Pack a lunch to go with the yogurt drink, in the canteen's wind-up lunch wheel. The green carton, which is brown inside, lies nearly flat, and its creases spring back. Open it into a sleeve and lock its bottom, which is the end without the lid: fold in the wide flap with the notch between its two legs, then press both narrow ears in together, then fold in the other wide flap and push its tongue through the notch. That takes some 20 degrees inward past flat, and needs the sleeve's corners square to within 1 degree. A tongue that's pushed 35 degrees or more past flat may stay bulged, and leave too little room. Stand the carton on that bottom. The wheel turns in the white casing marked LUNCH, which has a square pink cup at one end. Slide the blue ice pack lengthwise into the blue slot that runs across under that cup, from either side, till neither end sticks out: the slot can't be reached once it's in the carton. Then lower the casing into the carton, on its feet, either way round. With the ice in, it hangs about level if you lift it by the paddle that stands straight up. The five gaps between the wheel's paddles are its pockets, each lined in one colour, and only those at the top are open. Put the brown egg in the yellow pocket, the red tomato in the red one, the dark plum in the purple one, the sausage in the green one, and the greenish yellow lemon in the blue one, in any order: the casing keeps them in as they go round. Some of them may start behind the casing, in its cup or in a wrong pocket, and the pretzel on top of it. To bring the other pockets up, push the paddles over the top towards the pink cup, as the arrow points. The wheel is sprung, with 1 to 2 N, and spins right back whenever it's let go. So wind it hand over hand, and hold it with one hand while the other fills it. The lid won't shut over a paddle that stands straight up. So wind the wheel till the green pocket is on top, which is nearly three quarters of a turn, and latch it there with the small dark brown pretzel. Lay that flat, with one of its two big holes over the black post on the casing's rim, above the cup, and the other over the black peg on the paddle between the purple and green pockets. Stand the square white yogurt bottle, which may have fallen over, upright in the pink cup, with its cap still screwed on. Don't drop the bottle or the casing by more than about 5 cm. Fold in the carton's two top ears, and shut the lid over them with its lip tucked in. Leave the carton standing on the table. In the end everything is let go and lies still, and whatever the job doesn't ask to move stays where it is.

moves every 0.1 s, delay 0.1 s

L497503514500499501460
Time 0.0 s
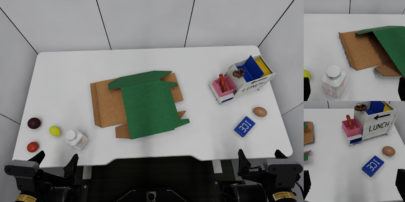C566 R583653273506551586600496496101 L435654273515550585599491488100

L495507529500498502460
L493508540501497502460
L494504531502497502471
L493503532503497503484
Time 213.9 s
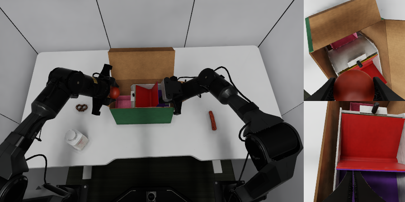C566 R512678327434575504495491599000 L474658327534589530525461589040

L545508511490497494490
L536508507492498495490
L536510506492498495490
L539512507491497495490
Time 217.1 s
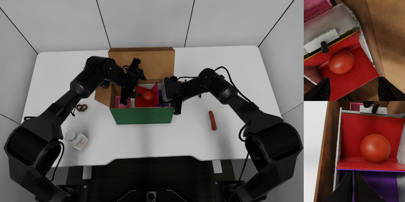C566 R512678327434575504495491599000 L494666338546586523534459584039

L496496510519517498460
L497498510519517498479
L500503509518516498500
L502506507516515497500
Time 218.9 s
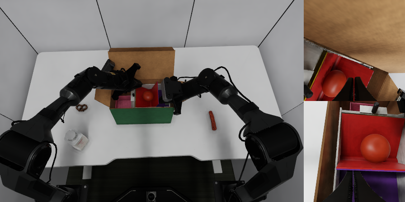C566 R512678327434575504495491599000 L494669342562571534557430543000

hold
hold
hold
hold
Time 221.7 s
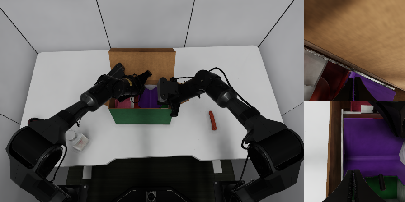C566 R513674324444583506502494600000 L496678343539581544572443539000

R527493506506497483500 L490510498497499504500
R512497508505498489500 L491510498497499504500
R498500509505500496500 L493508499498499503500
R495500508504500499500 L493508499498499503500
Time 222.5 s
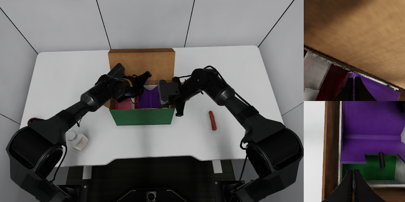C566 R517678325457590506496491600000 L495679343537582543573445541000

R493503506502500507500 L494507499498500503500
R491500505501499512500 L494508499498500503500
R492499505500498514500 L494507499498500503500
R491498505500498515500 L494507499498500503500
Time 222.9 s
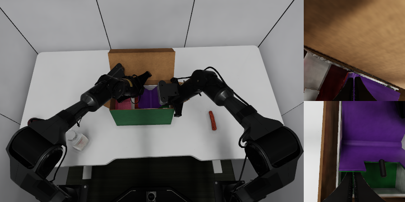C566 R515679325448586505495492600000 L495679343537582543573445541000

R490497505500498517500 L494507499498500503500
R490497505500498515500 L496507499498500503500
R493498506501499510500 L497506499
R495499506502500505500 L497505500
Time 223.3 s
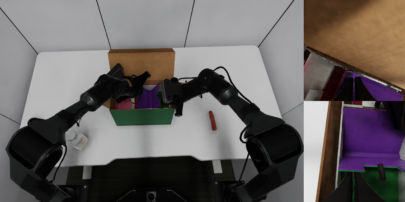C566 R513678325436577501493493600000 L494679342536583542574447542000

R497500506 L498505500
R497501505 L498504500
R497501506 L498504500
R497501506 L498504500
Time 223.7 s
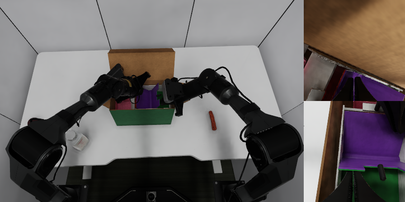C566 R513678325435576501493492599000 L494679342536583542574447542000

R497501505 L498504500
R497501506 L498504500
R497501506 L499504501
R497501505 L500503501
R497501505
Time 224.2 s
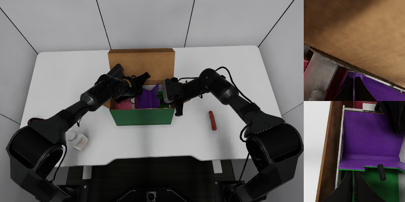C566 R513678325435576501493492599000 L494680342535584542575448542000

R497501506
R497501506
R498501505
R498501506 L499480495
R497501506 L499459490
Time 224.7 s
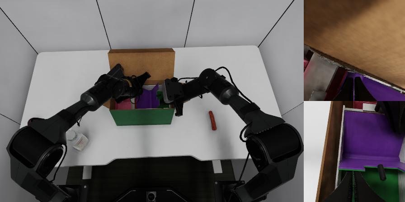C566 R513678325435576501493492599000 L493680342535584541575449542000

R497501506 L482452487499498501500
R498501506 L468450486499497501500
R498501506 L460462487498496502500
R498501506 L457473490497496502500
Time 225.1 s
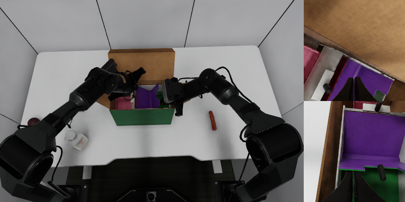C566 R513678325435576501493492599000 L485666338531586540574452547000

R497501506 L459479491497496502500
R497501506 L460481491497497502500
R498501506 L461482489496497502500
R498501506 L462483488496497502500
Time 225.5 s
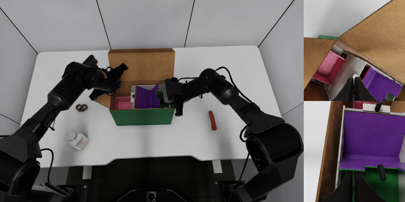C566 R513678325435576501493492599000 L470661336524590537573458553000

R497501506 L461487489496496502540
R497501506 L461491490497496501540
R497501506 L462494490497497501540
R498501506 L463502489497497501540
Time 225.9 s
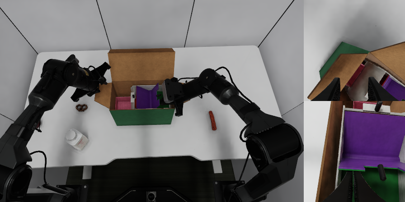C566 R513678325435576501493492599000 L456659334519592534571463560044

R498501505 L464510488496497502532
R497501506 L465514489496497502516
R497501506 L466516489496497501500
R498501506 L466517490496497501500
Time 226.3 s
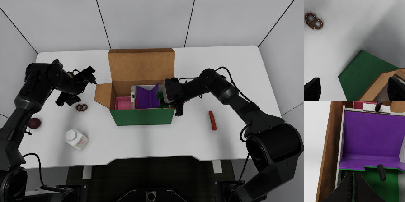C566 R513678325435576501493492599000 L442664330513595529569470566075

R498501506 L468517491497497501500
R498501506 L468517492498497502500
R497501506 L467517493498496502500
R497501506 L467516495499496502500
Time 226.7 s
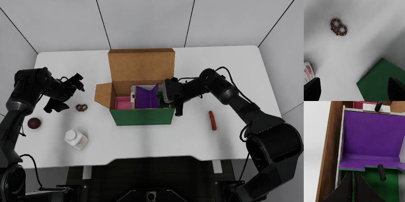C566 R513678325435576501493492599000 L430671327509597523566476571075

R498501506 L466517495499496502500
R498501506 L465519496498497503500
R497501505 L464521496497497503500
R497501506 L464522495497497503500
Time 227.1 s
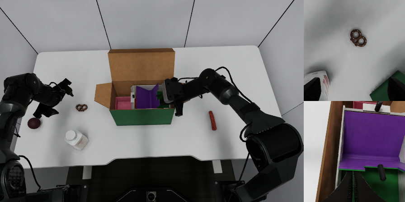C566 R513678325434576501493492599000 L418677324506598520562481576075

R498501506 L463522495497497503500
R498501505 L463521495497497504500
R498501506 L463522495497496504500
R498501506 L462522495497496504500
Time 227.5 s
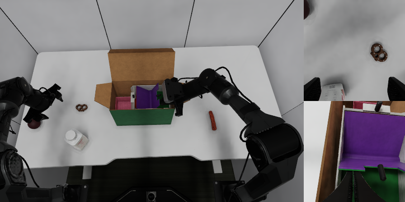C566 R513678325434576501493492599000 L406684322502599515558487580075

R497501506 L462522495497497504500
R498501506 L462522494497497504500
R498501506 L463522494497497504500
R498501506 L465520495497497504500
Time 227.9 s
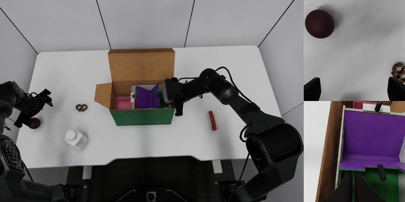C566 R513678325434576501493492599000 L393691319497599510554493584075

R497501506 L475514497498498503500
R497501506 L479511499499499503500
R498501506 L481508501500499503500
R498501506 L481507502
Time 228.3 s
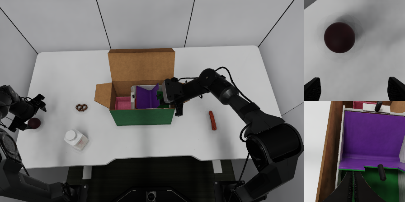C566 R513678325434576501493492599000 L385697317495600505551498586075

R497501506 L483506502500499502500
R497501506 L485504503
R498501506 L488503503
R497501506 L490503503501500502500
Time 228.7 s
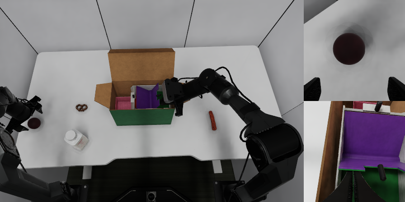C566 R513678325434576501493492599000 L381699316494600503550500587075

R497501506 L490502503
R498501506 L490502503
R498501506 L490502503501500502500
R497501506 L493501504
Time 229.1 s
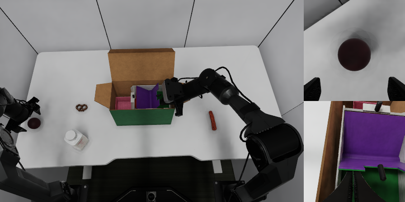C566 R513678325434576501493492599000 L378701315493600502549501587075

R498501506 L495499504
R498501506 L497498504
R497501506 L497498505
R497501506 L498498505
R498501506 L497498504
R498501505 L498498504
R497501506 L498498504
R497501506 L498498504
R498501506 L498498504
R498501506 L498498504
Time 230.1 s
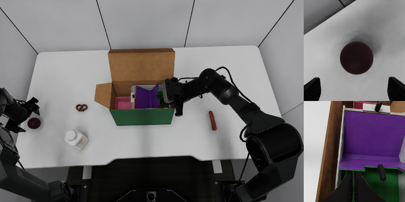C566 R513678325434576501493492599000 L378701315493600502549502587075

R497501506 L498498504
R497501506 L499498503
R498501506 L499498502
R498501506
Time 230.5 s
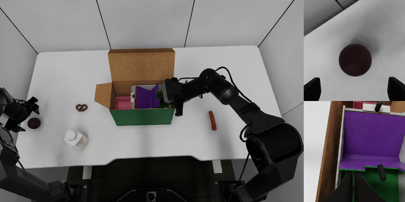C566 R513678325434576501493492599000 L377701316492600503549501587075

R497501506
R497501506 L496513502
R498501506 L492527504
R498501506 L492535503
R497501506 L496537501
R497501506 L500531499
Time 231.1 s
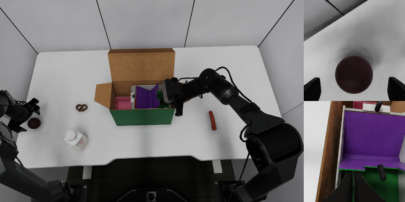C566 R513678325434576501493492599000 L375710318491600504549501587075

R498501506 L501525498
R498501506 L501515497
R497501506 L501508497
R497501506 L502504497499500500468
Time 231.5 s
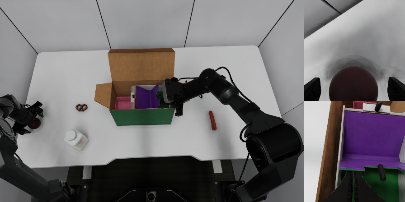C566 R513678325434576501493492599000 L374715318491600504550500587075

R498501506 L502504496499500499468
R498501506 L503503496499500499481
R497501506 L503503496499500499494
R498501506 L503503496499499499494
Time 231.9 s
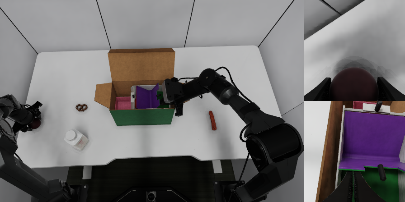C566 R513678325434576501493492599000 L374715318491599505550501587050

R498501506 L503503496499499499494
R497501506 L503503496499499499504
R498501506 L503503496
R498501506 L503491496
R497501506 L504478496
R497501506 L504468496
R498501506 L503460497
R498501506 L501470500
R497501506 L501482501
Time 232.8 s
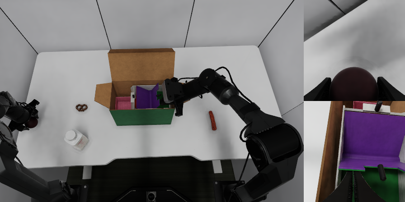C566 R513678325434576501493492599000 L375706317491600503549502587050

R497501506 L501491501
R498501506 L501494501
R498501506 L501494501
R498501506 L501494502
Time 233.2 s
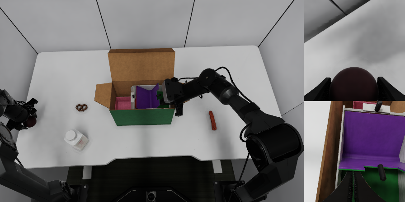C566 R513678325434576501493492599000 L375705317491600503549502587050

R498501506 L501494502
R497501506 L501494502
R498501506 L501494502
R498501506 L501494502
R498501506 L501494502
R497501506 L500496502
R498501506 L501498501
R498501506
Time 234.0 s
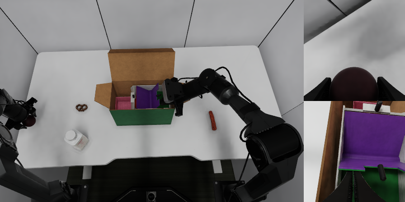C566 R513678325434576501493492599000 L374704317491600503549502587050

R497501506
R497501506 L519486502504498499500
R498501506 L537472504507495499500
R498501506 L551463505509493497500
R497501506 L556462505510492496500
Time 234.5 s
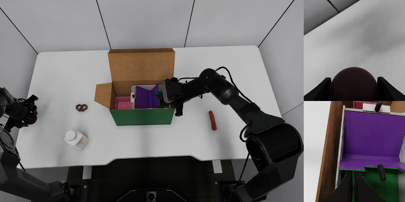C566 R513678325434576501493492599000 L382695319490599510547495588050

R497501506 L557463504511493495500
R498501506 L556463504511493494500
R498501506 L556463503511494493500
R497501506 L556463503511495492500
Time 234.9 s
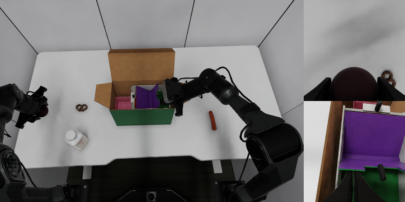C566 R513678325434576501493492599000 L400681322493597523541481589050

R497501506 L556463503511496491500
R497501506 L556464503511496490500
R498501506 L555463504511497489500
R498501505 L555461506511497488500
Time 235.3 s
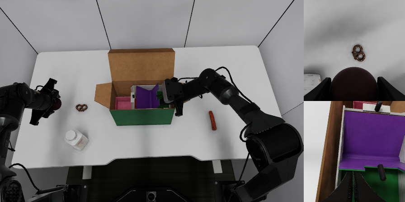C566 R513678325434576501493492599000 L418668323501593536535466587050

R497501506 L550466506508498488500
R497501506 L546473505505499488500
R498501506 L543479505503500489500
R498501506 L544486505500501490500
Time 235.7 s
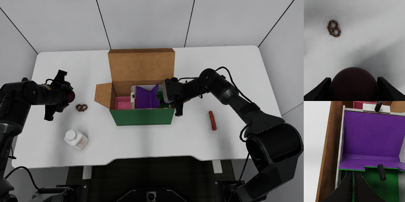C566 R513678325434576501493492599000 L434658325512589544530455584050

R497501506 L546492505498501490500
R498501506 L547498505496501490500
R498501506 L547504505493501491500
R498501506 L547507505492501492500
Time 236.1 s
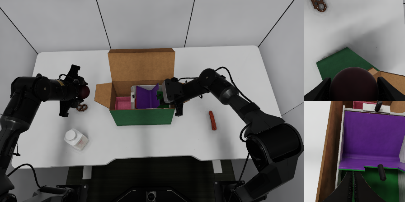C566 R513678325434576501493492599000 L449655327521588542527454584050

R497501506 L546508505491501492500
R497501506 L532507504493500494500
R498501506 L532507504493499495500
R498501506 L537507504493499494500
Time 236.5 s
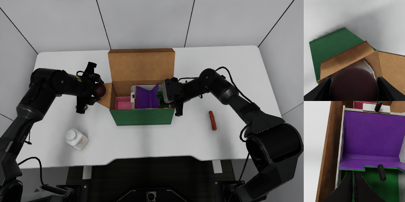C566 R513678325434576501493492599000 L460657329528589535525458587050

R497501506 L544508504492499493500
R497501506 L532507503494500495500
R498501506 L533507503493499496500
R498501506 L537507503492499495500
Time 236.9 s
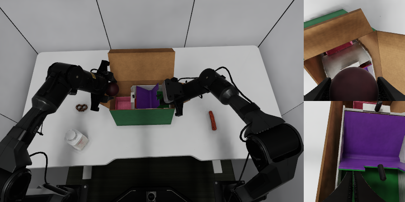C566 R513678325434576501493492599000 L472658330533590530523462590050

R497501506 L544508504491499494500
R498501506 L532508502493499496500
R498501506 L533508502493498496500
R497501506 L537509502493498496500
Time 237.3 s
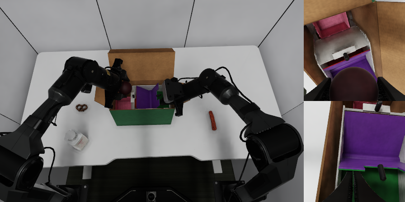C566 R513678325434576501493492599000 L483659332537590524520467592050

R498501506 L544510503492498495500
R498501506 L532509501493498496500
R498501506 L527518501490496498500
R498501506 L526528501487495499500
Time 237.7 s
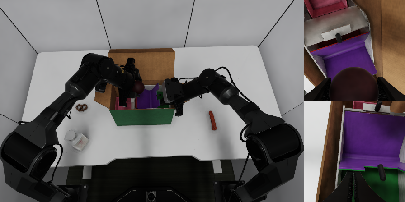C566 R513678325434576501493492599000 L493662333540590519516473595050

R498501506 L524528500488495499500
R497501506 L518533499489497500500
R498501506 L512536499491500502500
R498501506 L509535499494501502500
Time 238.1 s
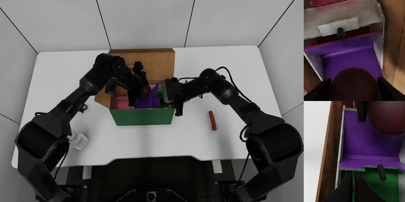C566 R513678325434576501493492599000 L499672333539592509513485598050

R497501506 L509533500497501501500
R497501506 L507522500499500500514
R498501506 L506514499499500499514
R498501506 L504508499499500500509
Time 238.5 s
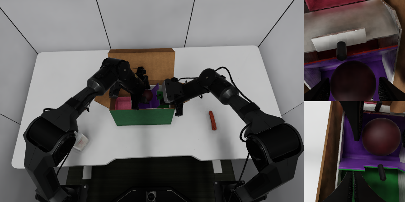C566 R513678325434576501493492599000 L500678334538592507513487598062

R497501506 L504507498
R498501506 L503507498
R498501506 L503507498
R497501506 L503507499
R498501506 L503507499
R498501506 L499486499502500499500
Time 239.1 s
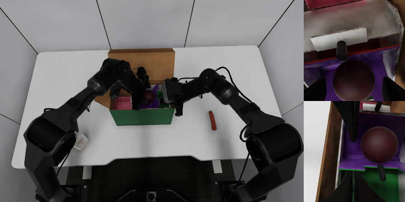C566 R513678325434576501493492599000 L500679333538592507513487598063

R498501506 L496465499504500498500
R497501506 L493465501509505498500
R497501506 L491472503513509498500
R498501506 L488485506516513499500
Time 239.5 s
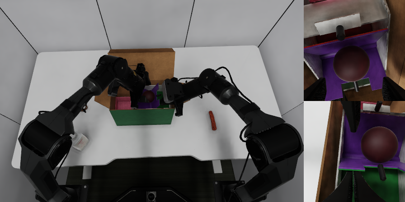C566 R513678325434576501493492599000 L500669333542590512517480596063

R498501506 L487493509517515500500
R497501506 L488495511518515499500
R497501506 L490494511518515498500
R498501506 L491493510519515497460
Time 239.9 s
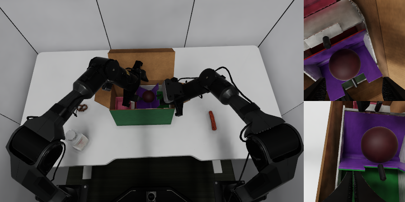C566 R513678325434576501493492599000 L496667335545587520533463587063

R498501506 L491492510519515497460
R497501506 L491494511519515498460
R498501506 L492496512519515498470
R498501506 L496501510518514498483
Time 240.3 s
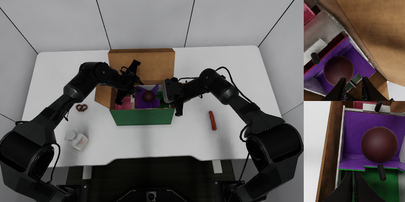C566 R513678325434576501493492599000 L493666338552581527546446570000

R497501506 L499504509516513498500
R498501506 L500504507513510498500
R498501506 L501504506512509498500
R498501506 L501505506512509498500
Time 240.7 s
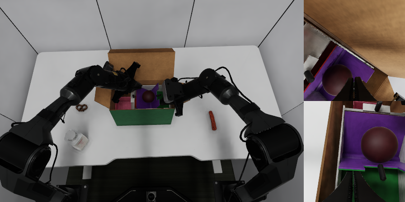C566 R513678325434576501493492599000 L493668339558575531554436555000

R497501506 L502505505513509498500
R497501506 L501503505510506499500
R498501506 L499501504506502500500
R498501506 L498500503
